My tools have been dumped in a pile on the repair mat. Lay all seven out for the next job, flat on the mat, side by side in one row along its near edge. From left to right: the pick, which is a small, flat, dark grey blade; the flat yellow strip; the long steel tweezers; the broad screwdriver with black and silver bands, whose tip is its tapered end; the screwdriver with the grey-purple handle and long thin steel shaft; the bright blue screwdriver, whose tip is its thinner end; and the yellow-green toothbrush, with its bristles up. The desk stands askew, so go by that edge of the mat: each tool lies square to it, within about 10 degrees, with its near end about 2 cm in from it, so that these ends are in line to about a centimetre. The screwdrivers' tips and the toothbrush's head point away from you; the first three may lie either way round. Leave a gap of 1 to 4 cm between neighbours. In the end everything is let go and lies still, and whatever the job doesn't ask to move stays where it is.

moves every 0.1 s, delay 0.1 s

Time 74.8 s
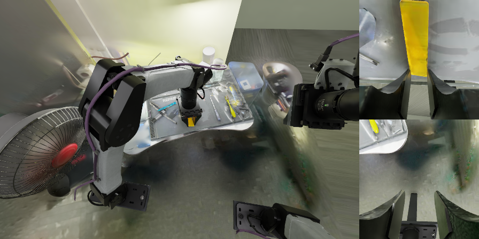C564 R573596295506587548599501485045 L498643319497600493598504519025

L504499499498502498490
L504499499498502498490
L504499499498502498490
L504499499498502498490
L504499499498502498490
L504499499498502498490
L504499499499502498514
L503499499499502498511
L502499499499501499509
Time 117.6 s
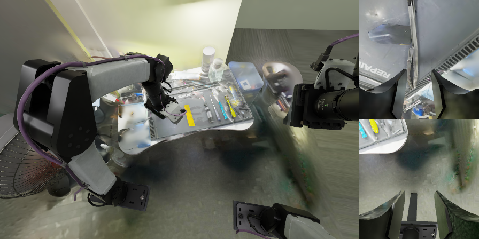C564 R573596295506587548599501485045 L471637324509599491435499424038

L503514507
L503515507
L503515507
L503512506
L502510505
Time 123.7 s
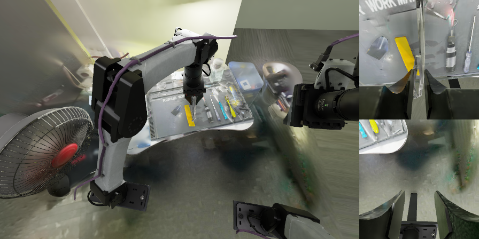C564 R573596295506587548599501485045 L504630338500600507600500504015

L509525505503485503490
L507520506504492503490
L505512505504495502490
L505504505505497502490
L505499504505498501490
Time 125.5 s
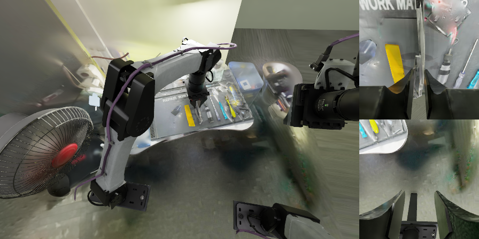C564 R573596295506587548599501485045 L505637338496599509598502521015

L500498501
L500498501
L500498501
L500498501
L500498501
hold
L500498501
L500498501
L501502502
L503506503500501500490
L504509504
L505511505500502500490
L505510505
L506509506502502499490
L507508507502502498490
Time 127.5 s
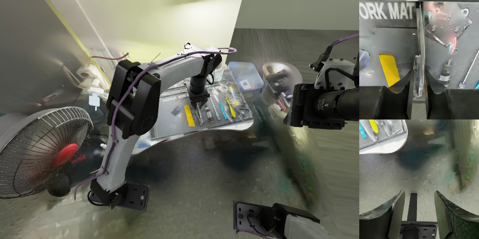C564 R573596295506587548599501485045 L506641340495599509598503521015

L503503504
L503503503
L503502503
L503503503
L503503503
L503503503
L503502503
L503502503
L503502503
L503503503
L503502503
L503503503
L503502503
L503502503
L503502503
L503502503
L503502503
L503502503
L502502502
L501502501
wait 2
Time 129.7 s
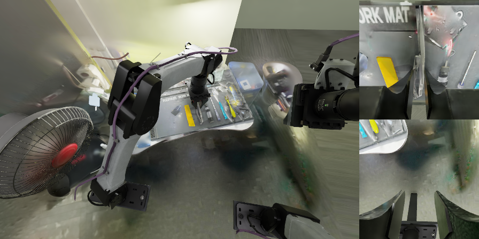C564 R573596295506587548599501485045 L507642340496599510598502519015

L500501500499500499514
L500501500499500499511
L500501500499500499509
hold
hold
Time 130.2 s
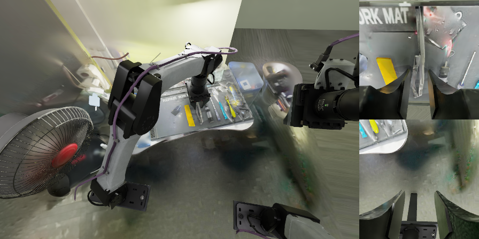C564 R573596295506587548599501485045 L507642341496599510598502518026

hold
L502485500502500497500
L503469500504500496500
L502453500507500494500
L502436501509499492500
L495428497509504492500
L487429492507509494500
L474445484502519499506
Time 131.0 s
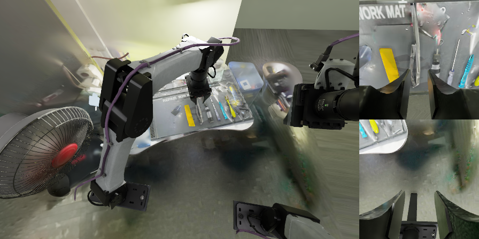C564 R573596295506587548599501485045 L509631342502598517599496516026

L463463476496527504506
L450479471492534508510
L443487469489538510507
L441487468488542510510
L444484468489544508506
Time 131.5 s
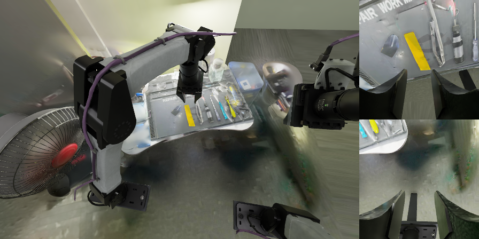C564 R573596295506587548599501485045 L499624337502599512598501481038

L451486472490541506507
L456488475490537504500
L468495485492528502500
L477502490493521501500
L488507497496512500500
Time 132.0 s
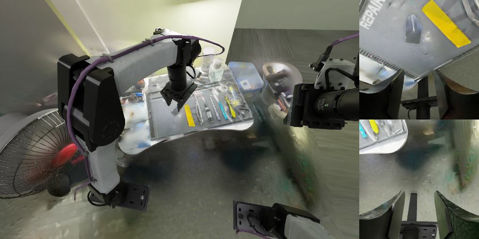C564 R573596295506587548599501485045 L487626330497600501580503440046

L496514502497507500500
L498512502497503500500
L497511500497501500500
L497503499
L497498499
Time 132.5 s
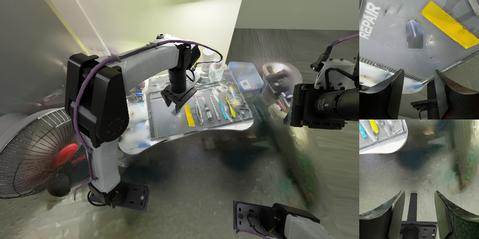C564 R573596295506587548599501485045 L486630331496600498574502433046

L497497499
L496497498
L496497498
L496497498
L496497498
L496497498
L496497498
L497497498
L497497497
L498497497
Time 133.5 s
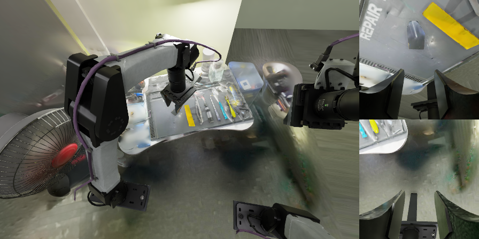C564 R573596295506587548599501485045 L486630331497600498574501433046

L498497497
L498497497
L498497497
L498497497
L498497497
L498497497
L499496498
L499496499
L499496499
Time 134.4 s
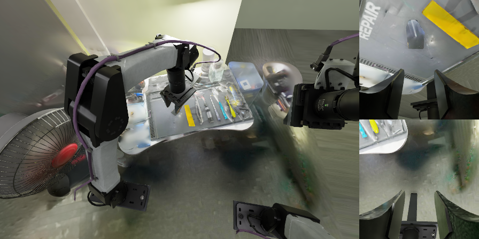C564 R573596295506587548599501485045 L485631331497600497575501433046

L500496499
L500496499
L502506503
L503515505
L505522508
L504520507
L504523507
L503524506
L503525505
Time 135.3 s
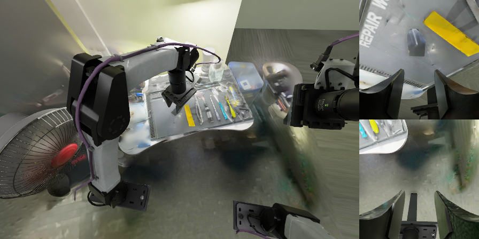C564 R573596295506587548599501485045 L486634333498600499575501433046

L503524505
L502521504
L502519504
L502519504
L502520503
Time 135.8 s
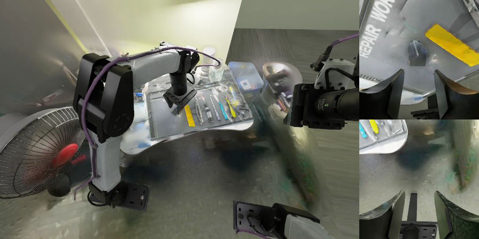C564 R573596295506587548599501485045 L487638334498600499575501433046

L502521503
L502518502
L501515501
L501513500
L500512500
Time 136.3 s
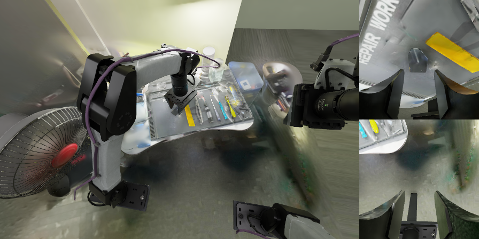C564 R573596295506587548599501485045 L488640335498600499575501433046

L500512500
L500512500
L500512500
L500512500
L500512500
L500512500
L500510500
L500506500
hold
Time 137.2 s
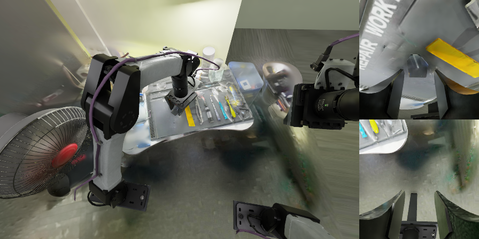C564 R573596295506587548599501485045 L488643335497600498575501433046

hold
L501501501501500500460
L501501501501500500460
L501501500501500500472
L500501500501500500475
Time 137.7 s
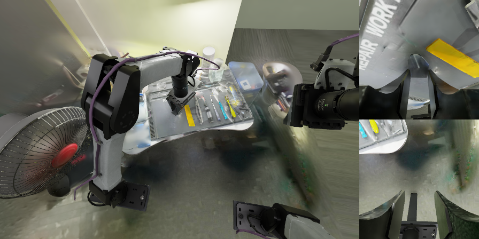C564 R573596295506587548599501485045 L488643335497600498575501433027

L500501500501500500475
L501501500501500500475
L501494501502500499490
L501487501503500498490
L502476502506500497490
L502464503508500495490
L501455496508493495490
L502448490509485494490
L500453478505474495490
L498463467501465497490
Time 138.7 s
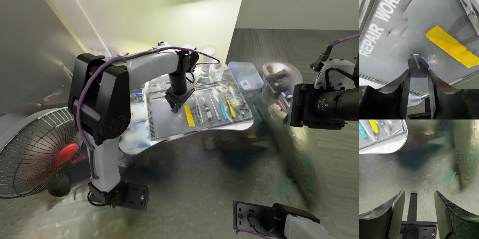C564 R573596295506587548599501485045 L488635334501600503579501438027

L497473458497458499490
L497479453494454500490
L498480453494452501490
L500480455495452501490
L504485463497459501490
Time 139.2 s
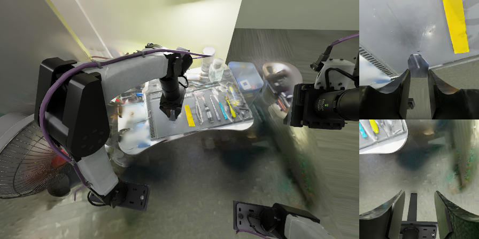C564 R573596295506587548599501485045 L483631322499600499599500484027

L507491471498466501490
L510500485499476501490
L512507496500484500490
L515513506501491499490
L517522511501495499490
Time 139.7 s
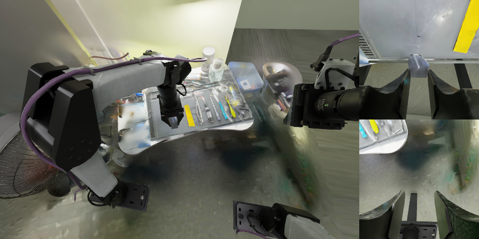C564 R573596295506587548599501485045 L482632316498600495598503517027

L514518508
L512507506502498499490
L511495504504499498490
L510493503504499498490
L509492502503499498490
